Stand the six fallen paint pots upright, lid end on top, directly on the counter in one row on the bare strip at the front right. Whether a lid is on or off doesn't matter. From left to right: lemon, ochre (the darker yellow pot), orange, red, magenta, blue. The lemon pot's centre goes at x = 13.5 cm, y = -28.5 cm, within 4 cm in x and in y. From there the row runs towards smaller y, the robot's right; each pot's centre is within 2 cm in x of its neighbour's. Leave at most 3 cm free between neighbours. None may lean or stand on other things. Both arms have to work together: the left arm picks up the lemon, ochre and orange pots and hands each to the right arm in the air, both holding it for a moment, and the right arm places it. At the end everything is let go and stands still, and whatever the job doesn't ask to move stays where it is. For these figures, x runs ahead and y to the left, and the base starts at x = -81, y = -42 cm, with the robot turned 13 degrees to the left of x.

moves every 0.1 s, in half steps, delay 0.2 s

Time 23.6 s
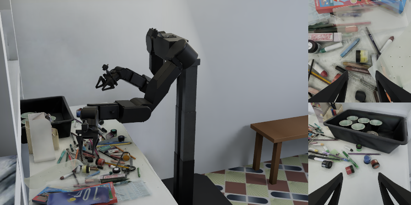C520 R417659754435542437431500572060e499680827 L427681589500580439400499499046e485660659

L501506496
L501504496
L501504496
L501504496
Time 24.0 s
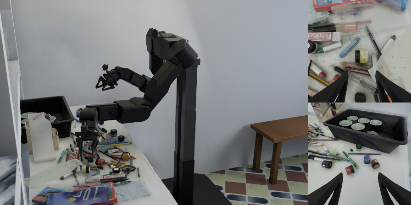C520 R417659754435542437431500572060e499680827 L427682589501580440400500499046e485659659

L501502496
hold
hold
hold
hold
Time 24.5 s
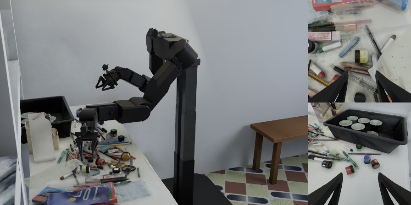C520 R417659754435542437431500572060e499680827 L426683589501580441400500499046e484659659

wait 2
L500514487
L500526475502498501500
L506532470
L510528470
L510518478
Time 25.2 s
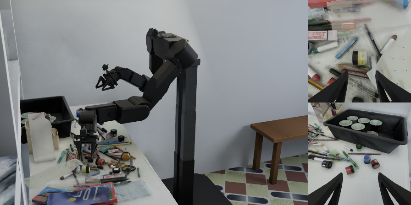C520 R417659754435542437431500572060e499680827 L425687586500581441400499498046e483657658

L508518484
L506514483
L508510484
L508508484
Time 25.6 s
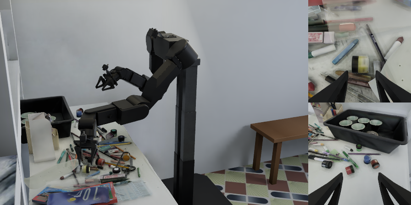C520 R417659754435542437431500572060e499680827 L426691583501581442400499498046e483656656

L505508485
L505508485
L507508486
L509508486
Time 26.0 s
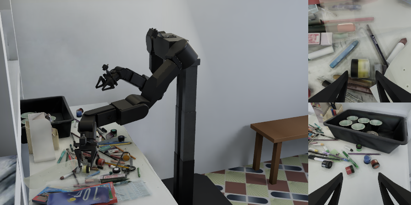C520 R417659754435542437431500572060e499680827 L426692582501581442400500498046e482655656

L508504488
L508500490
L505498491
L505496491
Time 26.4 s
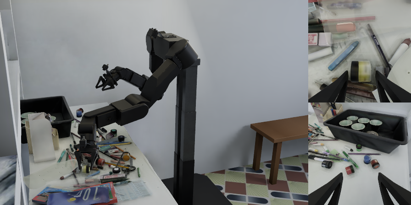C520 R417659754435542437431500572060e499680827 L426694581501581442400500498046e482654655

L505496491
L504496493
L503498497
hold
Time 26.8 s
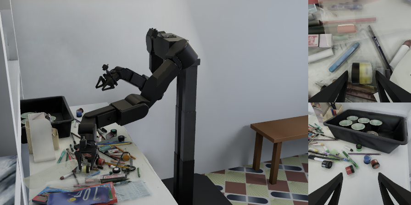C520 R417659754435542437431500572060e499680827 L427694580502581442400500497046e482654654

hold
L500498500499500502473
L500498500499500502473
L500500500500500500484
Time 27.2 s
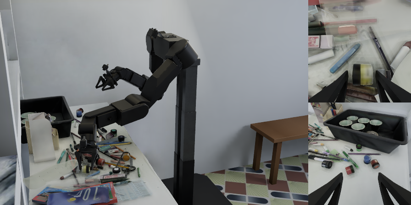C520 R417659754435542437431500572060e499680827 L427694580502581442400500497036e482654654

L500500500500500500492
L502500501500500500492
L500500500500500500492
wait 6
L500474500
L502446501
L500418500489506502490
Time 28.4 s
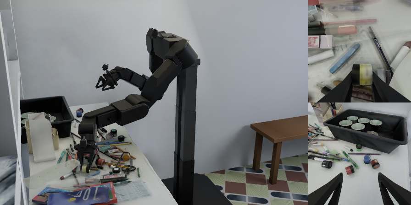C520 R417659754435542437431500572060e499680827 L427694581502583444400500497029e483655654

L499408502479514506490
L504428506480516504490
L502440518477522505490
L500440525473528505490
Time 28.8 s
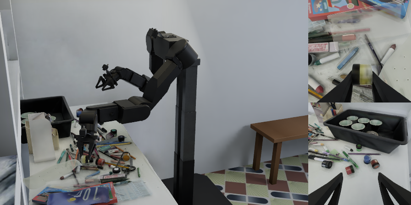C520 R417659754435542437431500572060e499680827 L427681582496579439400499504029e487658655

L504448533470530507490
L504462537470530507490
L501468540472532507490
L500470542472532507490
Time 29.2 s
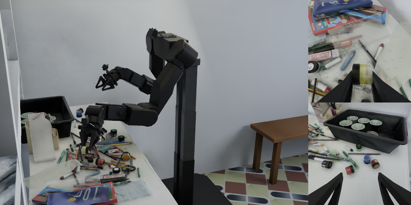C520 R417659754435542437431500572060e499680827 L427674586483569430402498522029e495666658

L503474541470532507490
L505476540470532507490
L507482542473530505490
L506482544473530504490
